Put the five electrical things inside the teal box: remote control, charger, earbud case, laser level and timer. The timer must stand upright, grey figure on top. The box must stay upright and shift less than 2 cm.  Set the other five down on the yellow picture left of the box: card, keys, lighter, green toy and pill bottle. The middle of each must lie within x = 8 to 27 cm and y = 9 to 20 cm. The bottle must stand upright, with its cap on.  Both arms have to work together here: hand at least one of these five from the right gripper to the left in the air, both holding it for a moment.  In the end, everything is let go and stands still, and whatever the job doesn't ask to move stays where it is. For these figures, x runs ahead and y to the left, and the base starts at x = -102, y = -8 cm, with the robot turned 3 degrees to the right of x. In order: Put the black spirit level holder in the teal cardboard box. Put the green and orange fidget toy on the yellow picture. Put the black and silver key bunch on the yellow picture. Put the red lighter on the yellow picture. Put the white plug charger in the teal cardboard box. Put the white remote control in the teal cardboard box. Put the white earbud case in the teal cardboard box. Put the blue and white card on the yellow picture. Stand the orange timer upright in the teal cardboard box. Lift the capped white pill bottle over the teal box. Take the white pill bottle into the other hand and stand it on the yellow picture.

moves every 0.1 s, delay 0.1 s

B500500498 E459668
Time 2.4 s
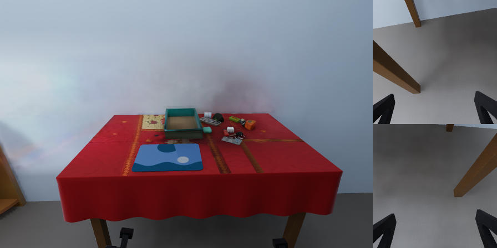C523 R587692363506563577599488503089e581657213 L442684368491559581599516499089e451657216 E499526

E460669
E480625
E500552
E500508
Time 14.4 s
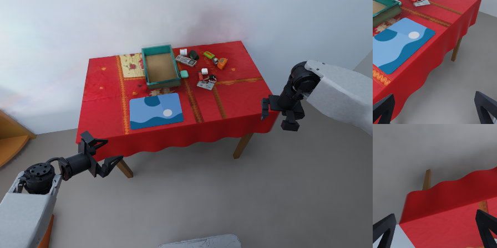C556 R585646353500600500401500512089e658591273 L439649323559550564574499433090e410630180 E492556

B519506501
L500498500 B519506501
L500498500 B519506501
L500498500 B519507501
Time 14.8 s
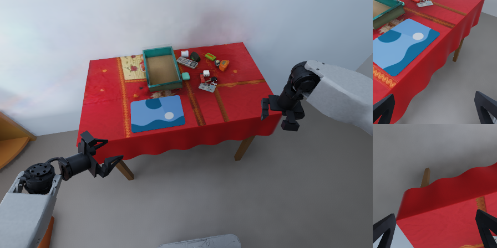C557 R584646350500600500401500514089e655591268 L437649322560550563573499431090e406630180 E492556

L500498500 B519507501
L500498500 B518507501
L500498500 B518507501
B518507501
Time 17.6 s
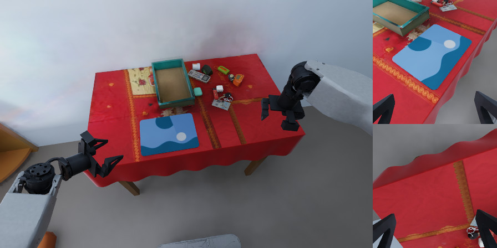C557 R582645350500600500401500514089e653590268 L436647322560550563573499431090e404629179 E492556

B519506501
B519506501
R500498500 L500498500 B519507501
R500498500 L500498500 B519507501
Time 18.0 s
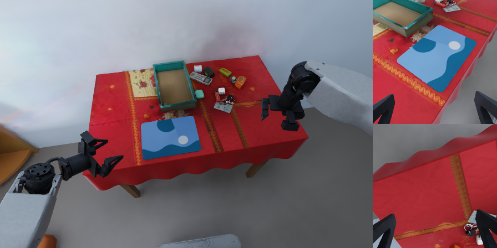C557 R584643349500600500401500514089e655588267 L437645321560550563573499431090e406626179 E492556

B519507501
L500498500 B519507501
B519507501
B519507501
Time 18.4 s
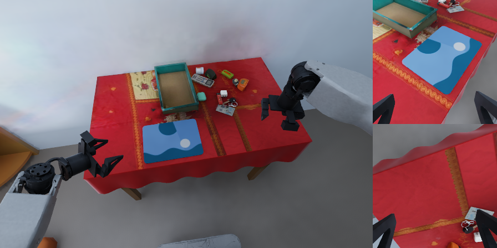C558 R580648349500600500401500513089e652593268 L434650320559550563573499432089e404631177 E492556

L500498500 B519506500
R500498500 L500498500 B519506500
L500498500 B519506501
R500498500 B519507501
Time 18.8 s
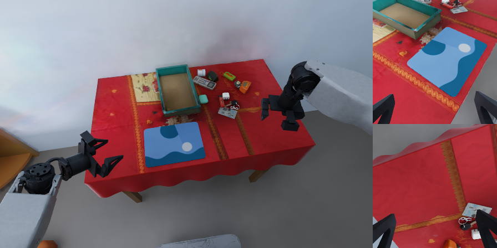C557 R584642349500600500401500514089e655587267 L437644321560550563573499432089e406625178 E492556

R500498500 L500498500 B519507501
B519507501
R500498500 L500498500 B519507501
R500498500 B518506501
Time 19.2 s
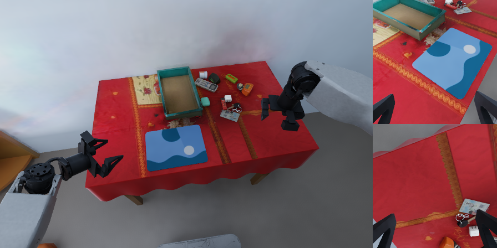C557 R581645350500600500401500513089e653590268 L435647321560550563573499432089e404628178 E492556

R500498500 B518506501
B518506501
B519507501
L500498500 B519507501
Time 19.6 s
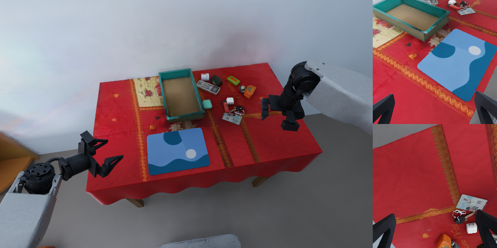C557 R581647350500600500401500512089e653592269 L435649320559550564574499432089e405630177 E492556

R500498500 L500498500 B519507501
R500498500 L500498501 B519507501
R500498500 L500498501 B519506500
R500498500 L500498500 B519506500
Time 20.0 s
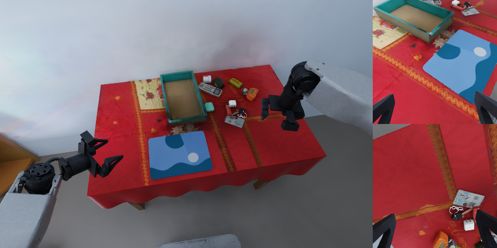C557 R579645349500600500401500514089e650590267 L432647322560550563573499431089e400629179 E492556

L500498500 B519506501
R500498500 B519507501
B519507501
L500498500 B519507501
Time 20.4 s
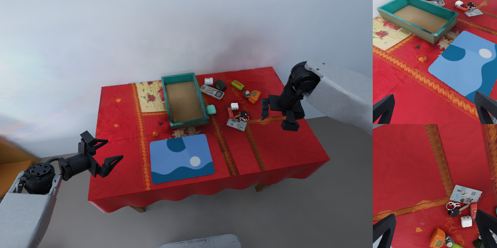C557 R579647352500600500401500514089e650592270 L432649324560550563573499431089e401630182 E492556

B519507501
R500498500 L500498500 B519507501
R500498500 B519507501
B519506500
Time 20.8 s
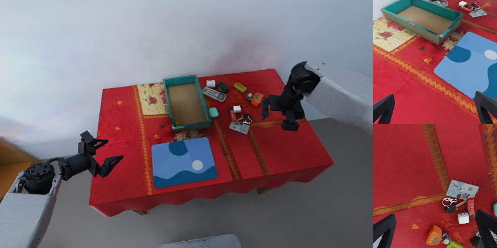C557 R583646349500600500401500514089e654590267 L436648321560550563573499431089e405629179 E492556

L500498500 B519506500
L500498500 B518506501
B518507501
L500498500 B518507501
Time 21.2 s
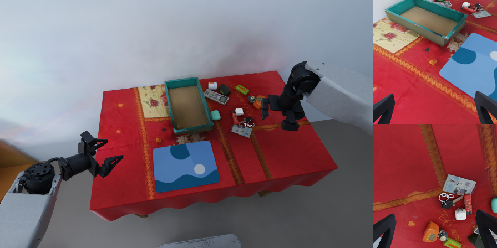C557 R585646350500600500401500514089e656591268 L438648323560550563573499431089e406629180 E492556

R500498501 L500498500 B519507501
L500498500 B519507501
B519506501
R500498500 L500498500 B519506501
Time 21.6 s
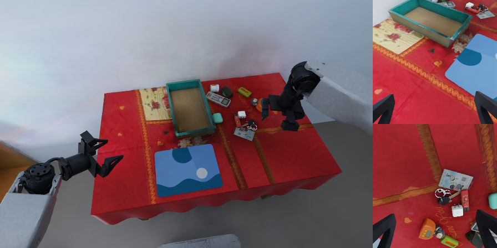C557 R583646350500600500401500513089e654591268 L436649321560550563573499432089e405630178 E492556

R500498500 L500498500 B519506501
B519507500
B519507501
B519507501
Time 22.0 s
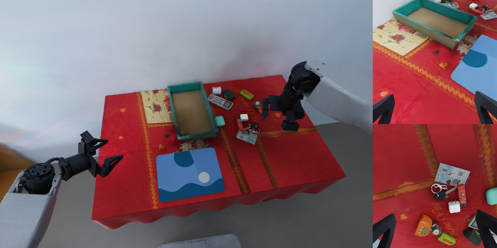C557 R582643353500600500401500513089e654587271 L436645324559550563573499432089e405626181 E492556

B519507501
R500498500 L500498500 B519506501
B519506501
L500498500 B519506501
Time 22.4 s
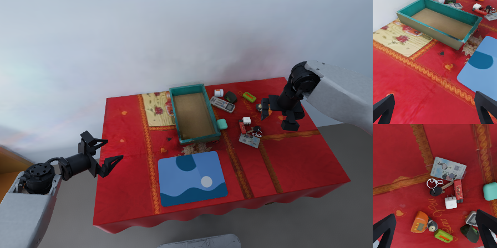C557 R584647351500600500401500514089e655591269 L437649323560550563573499432089e406630180 E492556

B519507500
R500498500 L500498501 B519507500
B519507501
L500498500 B519507501
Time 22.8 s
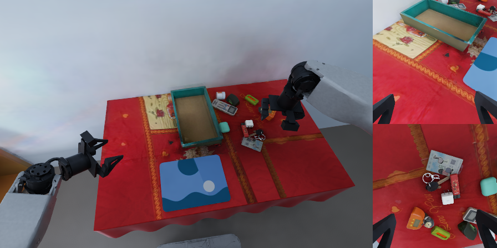C557 R587643349500600500401500514089e658588267 L440646320560550563573499432089e409627178 E492556

L500498500 B519506501
B519506501
L500498500 B519506501
L500498500 B519507501
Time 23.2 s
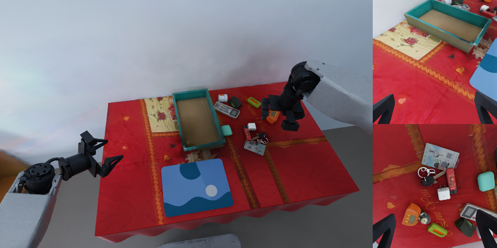C557 R584646348500600500401500513089e656591267 L437648319559550563574499432089e408630176 E492556

B519507501
B518507501
B518507501
B518507501
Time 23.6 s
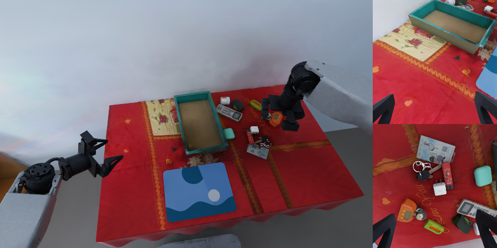C557 R586648348500600500401500512089e658593268 L440651318559550564574499433089e411632175 E492556

R500498500 L500498500 B519506501
L500498500 B519506500
L500498500 B519506500
R500498500 L500498500 B519507501
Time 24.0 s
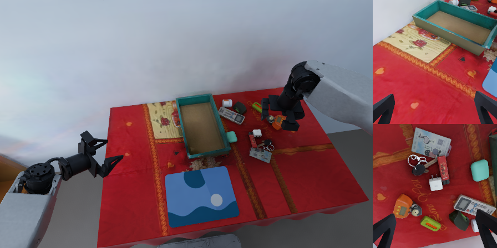C557 R582650350500600500401500512089e654595269 L436652320559550564574499432089e406633177 E492556

R500498500 B519507501
B519507501
R500498500 B519507501
R500498500 B519506501
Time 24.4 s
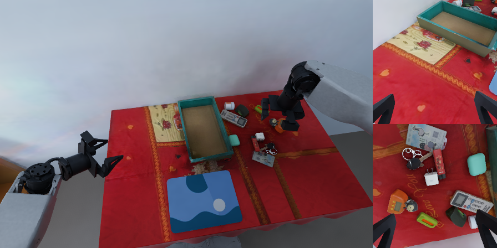C557 R582646350500600500401500514089e653591268 L436648322560550563573499431089e404629179 E492556

R500498500 B519506501
R500498500 B519506501
B514505500
B509504500
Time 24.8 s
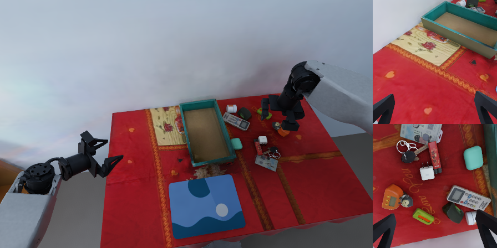C557 R582647349500600500401500514089e653592267 L435649321560550563573499431089e404630178 E492556

R500498500 B505503500
L500498500
hold
R500498500 L501498500
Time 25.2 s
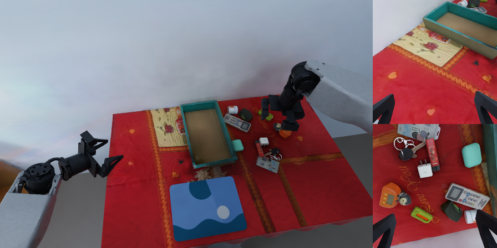C557 R578647351500600500401500514089e648593269 L431650323560550563573499431089e399631181 E492556

hold
R498498509500502500500
R497499517500504500500
R492507532501511500493
R488516542501518500493e474506528
R487530542500525501500e470510529
R488537543501530501500
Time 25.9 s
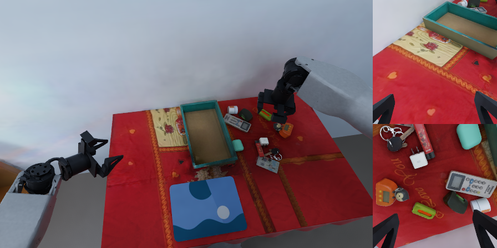C557 R576653362500600500405500532082e641597275 L431650323560550563573499431089e399631181 E492556

R489539546501531500500
R486541542500530500500
R483532540500523501500
R484522539500515501500
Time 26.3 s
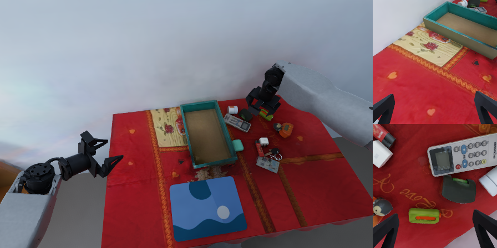C557 R574670378501600500428500569082e627604284 L431650323560550563573499431089e399631181 E492556

R489515529500508501500e471500520
R492511519500504501500e481497514
R500510509
R498509504
